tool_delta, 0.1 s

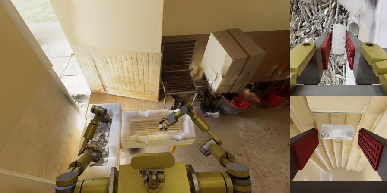R 105 1253 664, -60 80 -2, 4 0 -100, 56. L -386 1240 700, 6 97 21, 100 -7 2, 20. Camera 1328, -2 77 63, 100 3 0

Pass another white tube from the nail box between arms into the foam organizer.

R500500500500500500501 L500500500500500500486
